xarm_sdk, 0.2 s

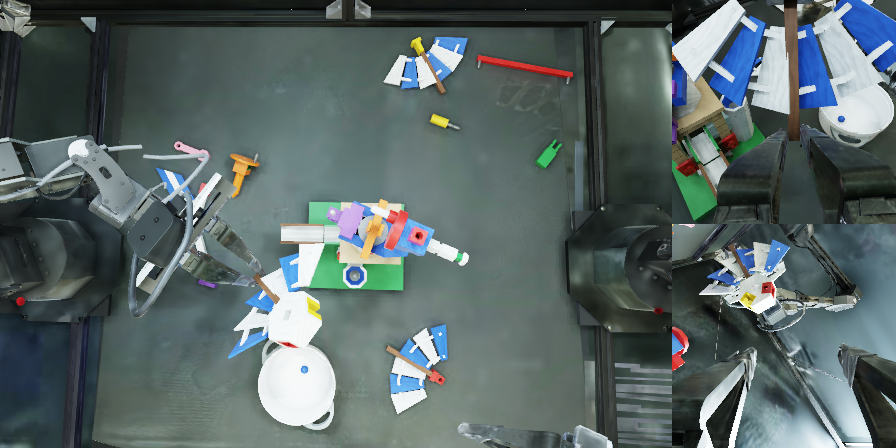R -170 -104 332, 35 90 -26, -75 44 50, 56. L -15 108 188, -54 -74 -41, -81 58 3, 8. Camera 2 -4 694, 9 2 -100, 1 -100 -2
right.set_servo_cartesian([-170.1, -103.9, 331.6, 117.7, 55.5, -177.8])
right.set_gripper_position(795)
left.set_servo_cartesian([-14.7, 107.8, 188.4, 176.3, -65.6, -122.1])
left.set_gripper_position(110)

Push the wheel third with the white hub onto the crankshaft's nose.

right.set_servo_cartesian([-171.0, -103.2, 328.6, 120.1, 59.0, -175.9])
right.set_gripper_position(802)
left.set_servo_cartesian([-21.4, 89.6, 188.9, 171.6, -67.3, -116.7])
left.set_gripper_position(0)
